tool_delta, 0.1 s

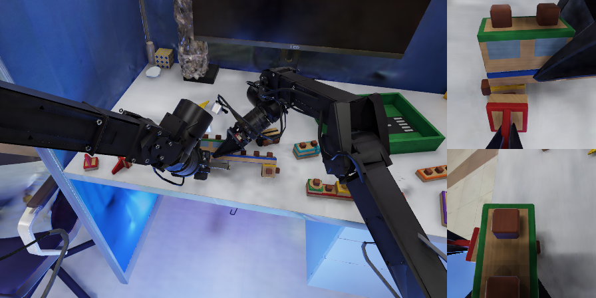R -1 491 476, -75 56 -35, 10 61 78, 31. L -46 478 419, 21 81 55, 97 -10 -22, 6. Camera 536, 2 71 71, 100 -3 0

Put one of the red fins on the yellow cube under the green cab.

R500498503501500499469 L483509504501498501494
